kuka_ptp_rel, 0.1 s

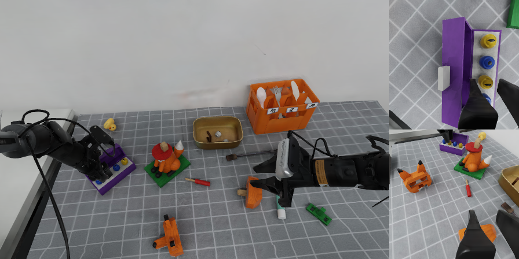R joints 13 93 -32 -87 -45 39, 270 -93 139, 25 78 -58, 95 -31 0, 30. L joints 15 107 -55 -23 35 71, 345 324 58, 18 -17 -97, -68 -73 0, 32. Camera 11 42 616, 66 2 -75, -1 -100 -3

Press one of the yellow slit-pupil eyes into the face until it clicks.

R: GRIP(30.3)
L: PTP_REL {A1 -0.14, A2 0.51, A3 0.02, A4 -0.29, A5 -0.51, A6 0.21}
L: GRIP(32.5)
